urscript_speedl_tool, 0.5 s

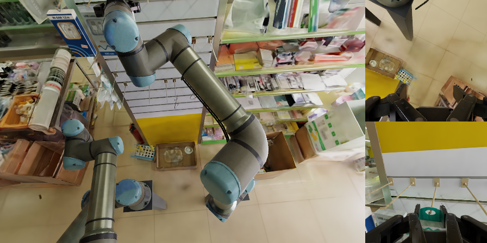R -228 327 635, -29 26 92, 96 6 28, 39. L -498 925 303, -15 99 -3, -87 -14 -48, 87. Camera 2245, -2 88 47, 100 2 0

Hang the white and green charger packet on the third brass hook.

speedl(in_tool([-0.006, 0.002, 0.014, 0.00, 0.05, -0.01]), a=5) # right
rq_move(254) # right
speedl(in_tool([0.000, 0.000, 0.000, 0.00, 0.00, 0.00]), a=5) # left
rq_move(1) # left
